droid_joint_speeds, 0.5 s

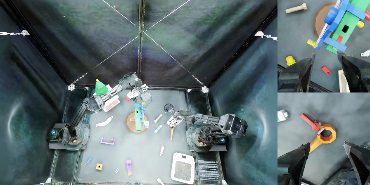R joints -29 -13 53 0 50 27, 103 -276 59, 0 0 -100, 56 -83 0, 63. L joints 33 39 -52 -20 105 80, 219 1 224, -30 -14 -94, -59 81 7, 39. Camera -217 19 1256, 44 -1 -90, 1 -100 2

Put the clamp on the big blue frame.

[0.00, 0.10, 0.04, -0.01, -0.13, -0.01, 0.00, 0.00, 0.00, 0.00, 0.00, 0.00, 0.00, 0.36]
